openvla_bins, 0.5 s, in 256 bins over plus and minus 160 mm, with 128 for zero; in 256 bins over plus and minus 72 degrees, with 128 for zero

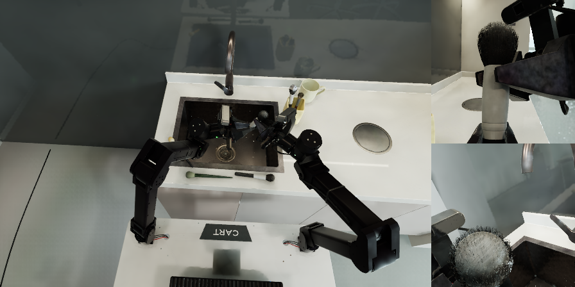R 148 -77 803, -72 -62 32, 66 -44 61, 20. L 123 -59 838, 97 -11 -24, -4 84 -53, 17. Camera 912, 0 -51 -86

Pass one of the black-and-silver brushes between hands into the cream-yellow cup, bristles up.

128 127 128 128 128 128 0 125 128 129 128 128 128 127
